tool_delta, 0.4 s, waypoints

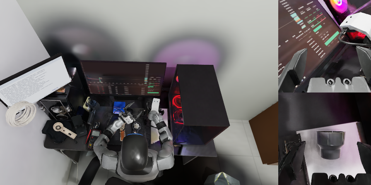R 166 1147 560, 31 73 61, 95 -18 -27, 82. L 9 1019 517, 74 -22 64, 64 52 -56, 80. Camera 1206, 2 85 53, 100 -2 0

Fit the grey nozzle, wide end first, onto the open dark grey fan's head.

R500500500500500500502 L503491502502500502501
